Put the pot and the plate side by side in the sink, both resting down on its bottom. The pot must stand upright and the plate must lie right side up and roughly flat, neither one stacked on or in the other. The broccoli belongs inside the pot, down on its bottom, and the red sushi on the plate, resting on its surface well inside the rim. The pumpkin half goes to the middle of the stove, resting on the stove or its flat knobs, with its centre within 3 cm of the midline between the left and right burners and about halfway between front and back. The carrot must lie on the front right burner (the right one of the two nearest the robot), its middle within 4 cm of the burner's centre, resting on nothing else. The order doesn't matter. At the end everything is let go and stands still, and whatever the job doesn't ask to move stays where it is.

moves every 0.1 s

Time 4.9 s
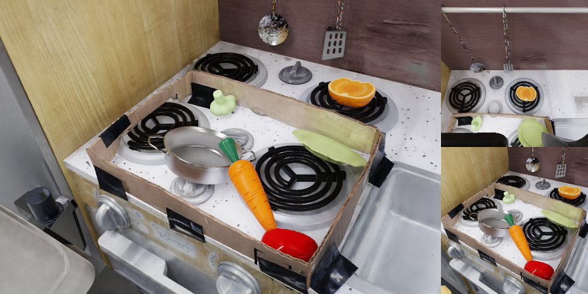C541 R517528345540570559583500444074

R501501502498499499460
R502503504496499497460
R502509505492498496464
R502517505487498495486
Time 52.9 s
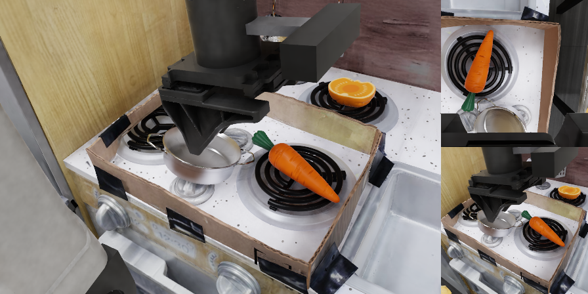C541 R492565327507599487446493416041

R485489509503505499500
R487489509503504499500
R490489508503504499500
R492489508503504499500
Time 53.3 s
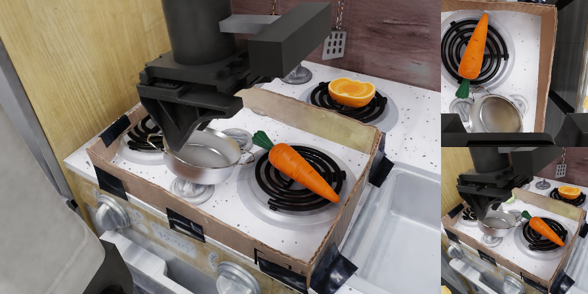C541 R488565329506599487446492416041

R493489508503504499500
R494489509503504499500
R494489509503504499500
R495489509503503499500
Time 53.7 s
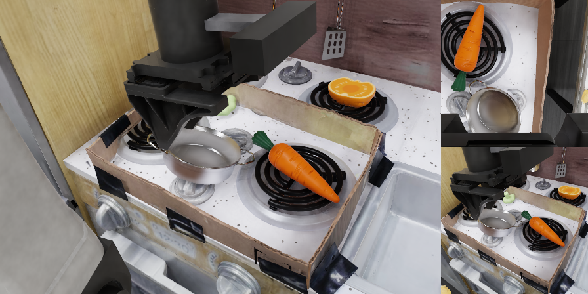C541 R484564330506599487445492417041

R498489508503503499500
R500489507503503499500
R501490506503503499500
R502490506503503499500
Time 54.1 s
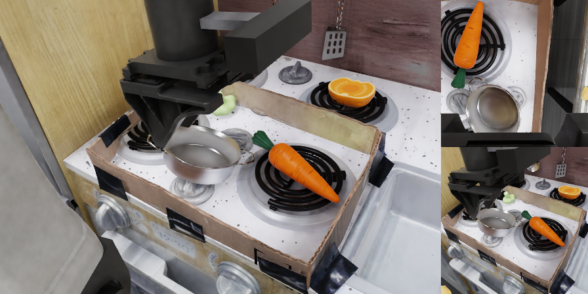C541 R484564330506599487445492417041

R502490506503502499500
R502490506503502499500
R501492505503502499500
R501495502
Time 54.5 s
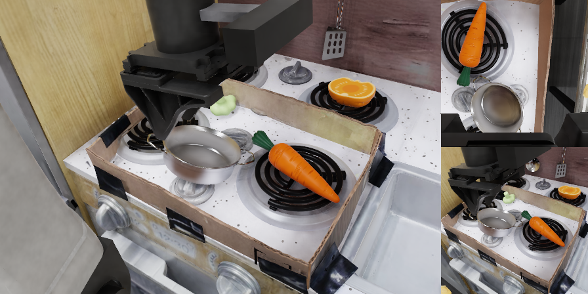C541 R484563331506599488443494418041

R500496501
R500496501
R500497501
hold
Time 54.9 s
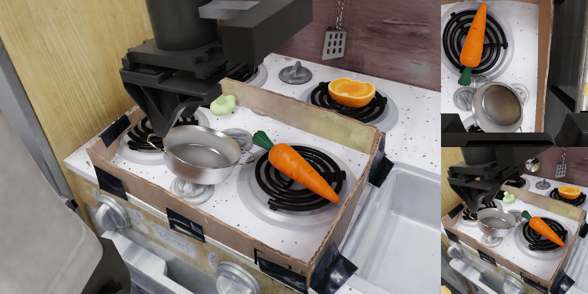C541 R484562331506599489442494418041

hold
hold
hold
R504506489500500501495
R507511480500501502495
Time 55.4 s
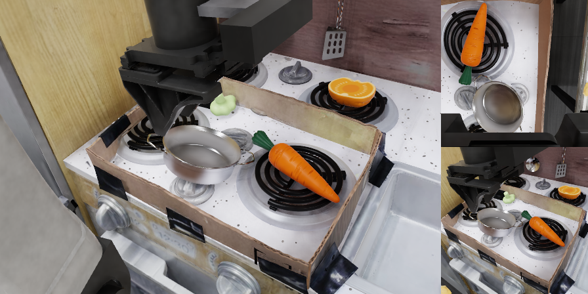C541 R484561331506599490443495418039

R508515473499500503500
R503521478497499503500
R497523486497497502500
R494523490497497502500
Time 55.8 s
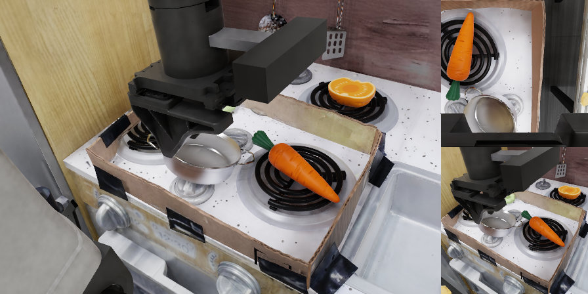C541 R486566326505599491441495419035

R495519490497498502500
R496517491497498502500
R496516493498498501500
R496517493498498501500
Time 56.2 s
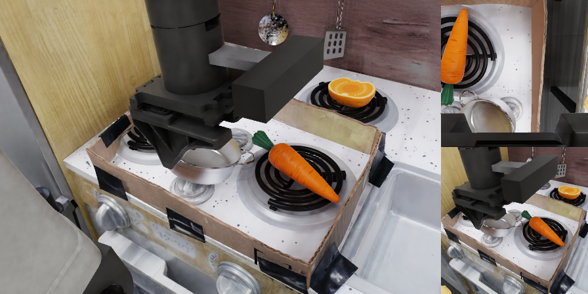C541 R485569326504599491441495419035

R496516495
R497514497498499501500
R498513498
R498513495497499501500
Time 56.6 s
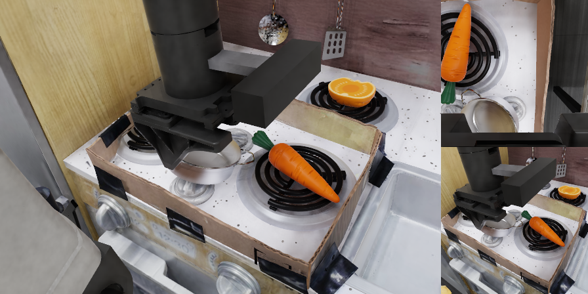C541 R485570327505600493442498419035

R497513493496499501500
R497513492496499502500
R497512492496499502500
R498512493496499502500
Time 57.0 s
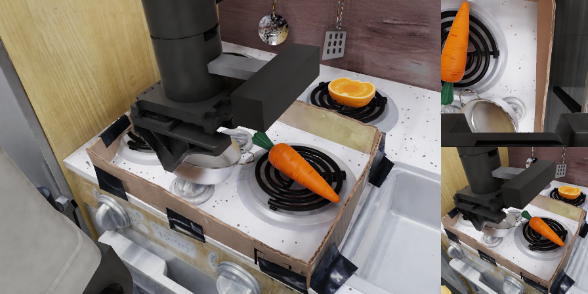C541 R485571326505600492442496418035

R498509494497500501500
R499505496
R500502498
hold
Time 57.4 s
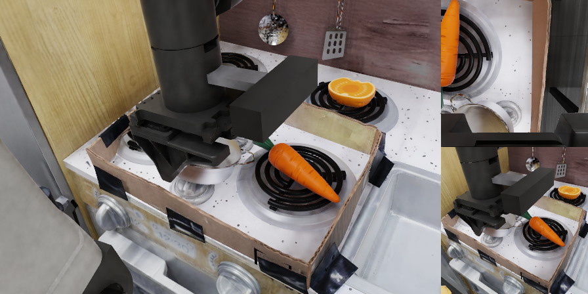C541 R484573325504599490442494419035

hold
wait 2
R500500500500500500464
R500500500500500500464
R500500500500500500479
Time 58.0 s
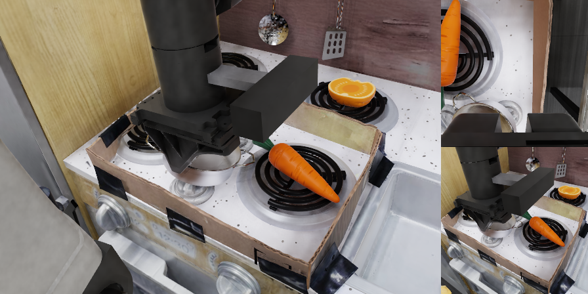C541 R484573325504599491442495419003

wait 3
R502494504502500499497
R504488508504500498497
R505476510505500498497
R505465512506500497497
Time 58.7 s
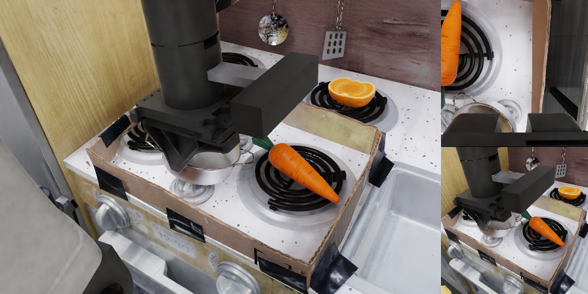C541 R484571325504599490442494418003

R503452507504499498497
R500446500500500500497
R501460501
R503477507504500498497
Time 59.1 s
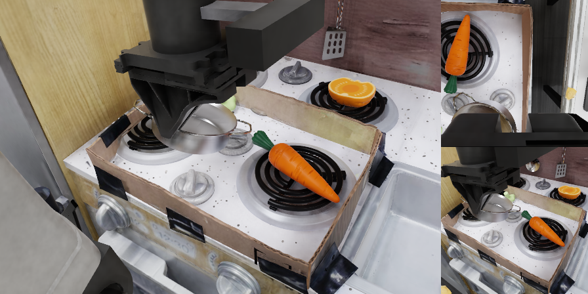C541 R484559324503599487443491419003

R503488506504500498497
R502489504504500498497
R502489504504500499497
R502490504503500499497
